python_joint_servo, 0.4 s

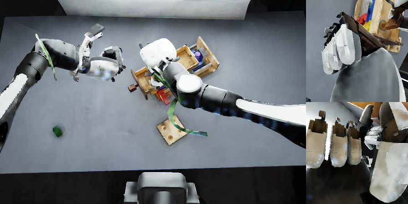R joints -20 -84 66 -82 -36 26, 472 28 121, -13 56 -82, -97 -25 -2, 11, tips 38 90 67, 40 54 73, 25 72 4, 39 72 -9, 55 69 -26. L joints 28 -77 111 -68 65 -114, 577 180 93, 59 16 -79, -40 -79 -46, 89, tips 21 -129 72, 28 -14 77, 17 -69 6, 32 -69 -7, 46 -70 -20. Camera 155 8 867, 29 2 -96, 0 -100 -2
right.servo_j([-0.341, -1.466, 1.160, -1.432, -0.621, 0.455])
right.gripper.move(0.011)
right.move_thumb(0.038, 0.090, 0.067)
right.move_index(0.040, 0.054, 0.073)
right.move_middle(0.025, 0.072, 0.004)
right.move_ring(0.039, 0.072, -0.009)
right.move_little(0.055, 0.069, -0.026)
left.servo_j([0.494, -1.349, 1.932, -1.184, 1.143, -1.981])
left.gripper.move(0.089)
left.move_thumb(0.021, -0.129, 0.072)
left.move_index(0.028, -0.014, 0.077)
left.move_middle(0.017, -0.069, 0.006)
left.move_ring(0.032, -0.069, -0.007)
left.move_little(0.046, -0.070, -0.020)

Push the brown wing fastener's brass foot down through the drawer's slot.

right.servo_j([-0.334, -1.565, 1.133, -1.439, -1.016, 0.593])
right.gripper.move(0.000)
left.gripper.move(0.094)
left.move_thumb(0.021, -0.128, 0.073)
left.move_index(0.028, -0.015, 0.077)
